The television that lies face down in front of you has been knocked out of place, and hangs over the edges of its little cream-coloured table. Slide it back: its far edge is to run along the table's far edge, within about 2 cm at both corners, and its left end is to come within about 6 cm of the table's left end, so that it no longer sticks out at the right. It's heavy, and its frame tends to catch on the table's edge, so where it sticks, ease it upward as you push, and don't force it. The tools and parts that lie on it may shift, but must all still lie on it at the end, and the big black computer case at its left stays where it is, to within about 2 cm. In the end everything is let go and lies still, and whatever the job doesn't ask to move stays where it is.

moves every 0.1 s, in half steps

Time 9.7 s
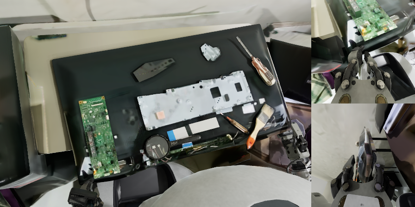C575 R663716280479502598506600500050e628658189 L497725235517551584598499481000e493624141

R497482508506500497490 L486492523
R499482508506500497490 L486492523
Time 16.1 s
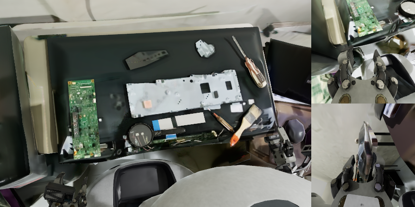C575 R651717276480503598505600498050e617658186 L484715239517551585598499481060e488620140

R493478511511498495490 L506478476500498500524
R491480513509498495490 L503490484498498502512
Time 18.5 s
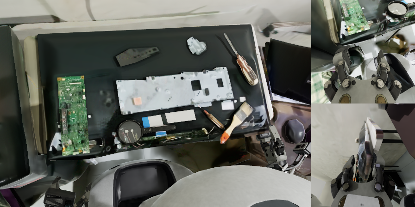C575 R643717277480502598507600500051e611658186 L485713236515551585598500482078e489616138

R497482514506498499490
R497482514506498497490
R497482514506498497490
R497482514506498499490
R497482514506498499490
R497482514506498499490
R497482514506498499490
R497482514506498499490
R497482514506498499490
R497482514506498499490
R497486514506498497490
R497492514506498497490
R497496512506498499490
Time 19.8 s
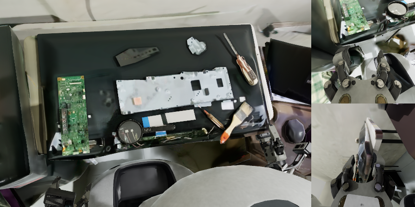C575 R643718278480502598506600500051e611658186 L485713236515551585598500482078e489616138

R495496510506498499490
R495496506506498497490
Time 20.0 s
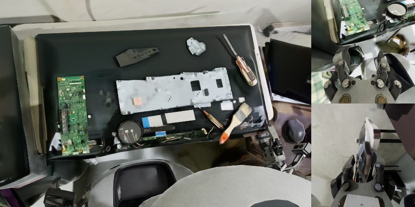C575 R643719277480502598506600500051e612658187 L485713236515551585598500482078e489616138

R493496505506498497490
R494498503506498497490
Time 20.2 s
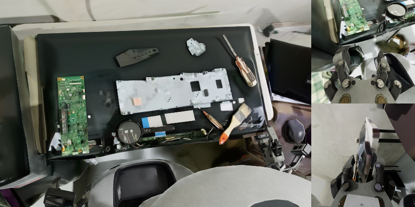C575 R643719277480501598506600500051e612658187 L485713236515551585598500482078e489616138

R494500503504498498490
R494500503502498498527
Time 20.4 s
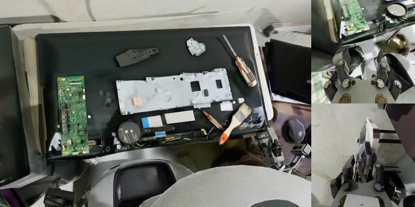C575 R643719277481500598507600502052e612659188 L485713236515551585598500482078e489616138

R496498502502498498527
R496500498502498500523
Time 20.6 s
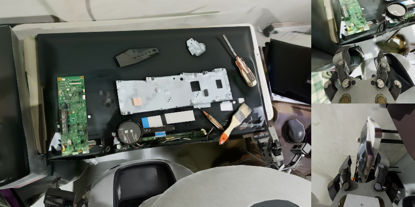C575 R642719277480498598508600503072e612659188 L485713236515551585598500482078e489616138

R501502490500500500506
R502504478
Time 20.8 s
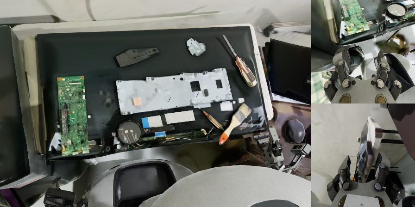C575 R642718277479497598508600504077e613659188 L485713236515551585598500482078e489616138

R505504464
R508504453
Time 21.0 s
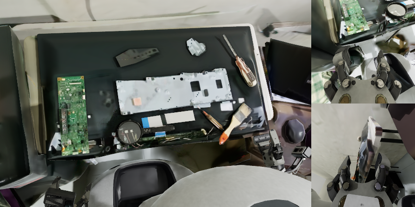C575 R642718273479497598508600505077e613658186 L485713236515551585598500482078e489616138

R511500451
R512500455
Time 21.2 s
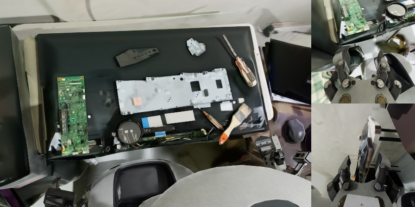C575 R643717269479497598508600505077e613657184 L485713236515551585598500482078e489616138

R512500463
R508502475
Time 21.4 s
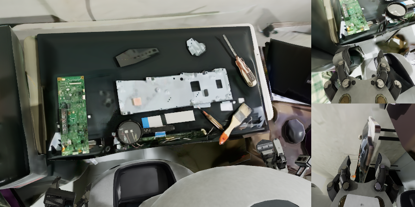C575 R644717266479497598508600504077e614656183 L485713236515551585598500482078e489616138

R512490477
R521476474
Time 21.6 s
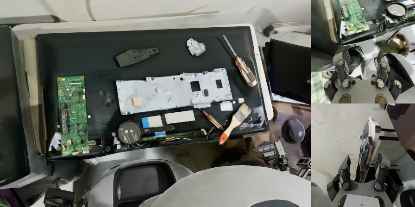C575 R645716265479497598508600504077e614655182 L485713236515551585598500482078e489616138

R516482479
R505496488
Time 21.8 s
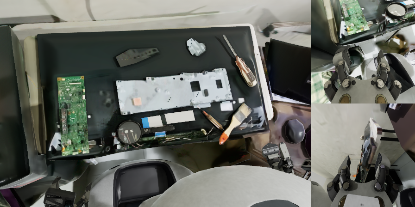C575 R647714263479498598509600504077e615654180 L485713236515551585598500482078e489616138

R499502494
R499504494
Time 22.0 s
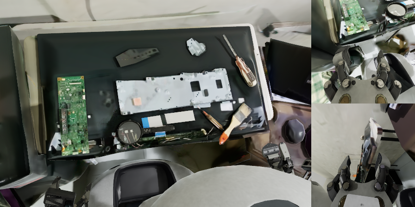C575 R647713263479498598509600504077e614654180 L485713236515551585598500482078e489616138

R501504494
R501504494
R500504496
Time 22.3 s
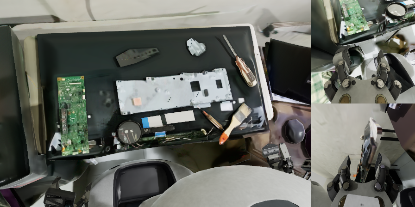C575 R647714263479498598508600504077e614654180 L485713236515551585598500482078e489616138

hold
hold
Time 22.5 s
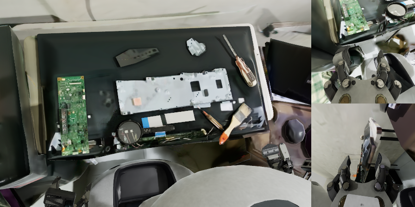C575 R647714263479498598508600504077e614654180 L485713236515551585598500482078e489616138

hold
hold
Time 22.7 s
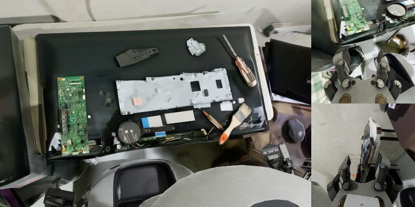C575 R647714263479498598508600504077e614654180 L485713236515551585598500482078e489616138

hold
hold
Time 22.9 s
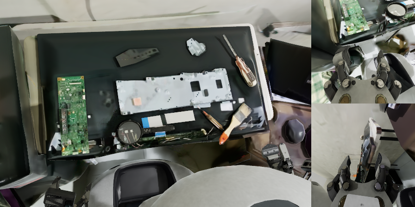C575 R647714263479498598508600503077e614654180 L485713236515551585598500482078e489616138

hold
hold
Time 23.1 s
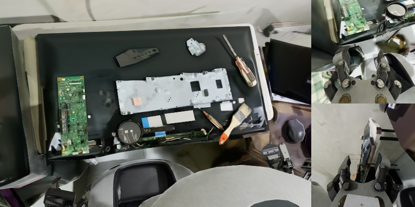C575 R647714263479498598508600503077e614654180 L485713236515551585598500482078e489616138

hold
hold
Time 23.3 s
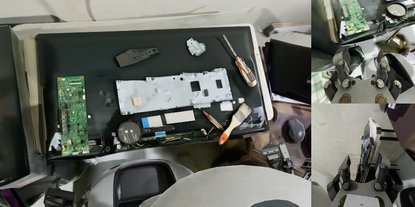C575 R647714263479498598508600503077e614654180 L485713236515551585598500482078e489616138

hold
hold
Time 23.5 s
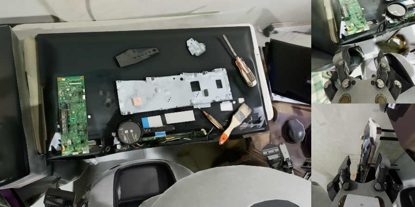C575 R647714263479498598508600503077e614654180 L485713236515551585598500482078e489616138

done
